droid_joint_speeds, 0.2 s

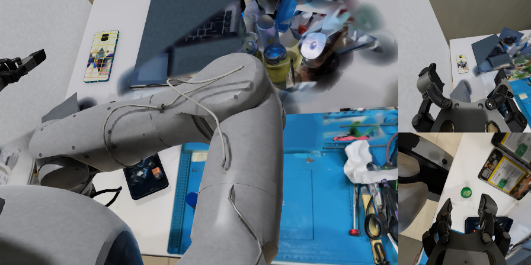R joints -3 -90 -15 -100 -17 -15 60, 184 156 60, -18 31 -93, 87 49 0, 64. L joints 84 -83 -102 -138 68 -8 -66, 459 260 273, 93 -17 -34, -17 -99 3, 121. Camera 16 -337 820, 40 30 -86, 13 -95 -27

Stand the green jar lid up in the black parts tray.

[-0.02, -0.03, 0.00, 0.00, -0.03, 0.03, -0.04, 0.46, 0.00, 0.00, 0.00, 0.00, 0.00, 0.00, 0.00, 0.00]
